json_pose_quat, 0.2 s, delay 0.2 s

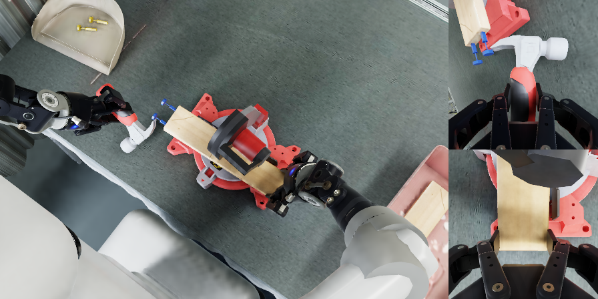R 398 -141 66, 0 34 -94, 100 4 1, 61. L 339 229 84, 54 -30 -78, -71 33 -62, 37. Camera 138 -179 1102, 24 16 -96, 56 -83 0
{"right": {"position": [0.398, -0.141, 0.066], "rotation": [0.119, -0.681, -0.712, -0.123], "gripper": 0.061}, "left": {"position": [0.339, 0.229, 0.084], "rotation": [0.159, -0.503, 0.799, -0.287], "gripper": 0.037}}

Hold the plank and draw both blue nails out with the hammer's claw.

{"right": {"gripper": 0.020}, "left": {"position": [0.321, 0.240, 0.074], "rotation": [0.116, -0.547, 0.782, -0.276], "gripper": 0.000}}
